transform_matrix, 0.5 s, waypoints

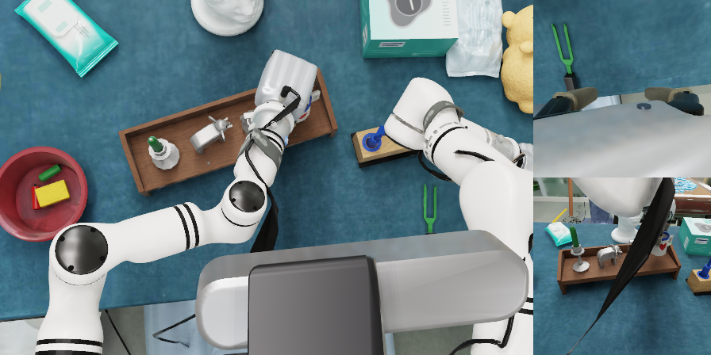R 284 -446 152, -20 5 -98, -17 -99 -1, 46, tips -6 65 132, -6 134 139, -13 89 82, -31 89 77, -50 95 73. L 487 -102 141, -3 -10 -99, 90 -43 1, 51, tips -6 58 131, -5 130 138, 6 83 82, 24 84 76, 43 90 74. Camera 210 -16 1111, 15 -2 -99, -12 -99 0
right matrix: 0.965 -0.171 -0.200 0.284 -0.165 -0.985 0.048 -0.446 -0.205 -0.014 -0.979 0.152; gripper: 0.046; thumb: -0.006 0.065 0.132; index: -0.006 0.134 0.139; middle: -0.013 0.089 0.082; ring: -0.031 0.089 0.077; little: -0.050 0.095 0.073
left matrix: 0.426 0.904 -0.031 0.487 0.899 -0.427 -0.096 -0.102 -0.100 0.013 -0.995 0.141; gripper: 0.051; thumb: -0.006 0.058 0.131; index: -0.005 0.130 0.138; middle: 0.006 0.083 0.082; ring: 0.024 0.084 0.076; little: 0.043 0.090 0.074

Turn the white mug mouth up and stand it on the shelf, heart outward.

right matrix: 0.965 -0.170 -0.201 0.284 -0.164 -0.985 0.048 -0.446 -0.206 -0.013 -0.978 0.152; gripper: 0.044
left matrix: 0.416 0.908 -0.039 0.488 0.903 -0.418 -0.096 -0.101 -0.104 0.004 -0.995 0.133; gripper: 0.000; thumb: -0.006 0.057 0.131
